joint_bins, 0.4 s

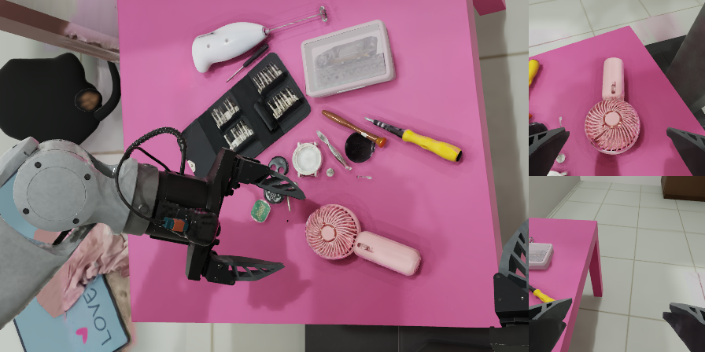R joints -138 -77 87 -109 7 3 -1, 264 -196 185, 81 13 -57, 16 -99 0, 79. L joints 79 -53 -45 -71 14 -16 -62, 247 115 101, -20 -60 -77, -95 31 0, 79. Camera 290 -201 701, 3 50 -87, 2 -87 -50

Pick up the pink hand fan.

128 126 131 125 151 139 141 255 124 113 134 153 137 117 140 255
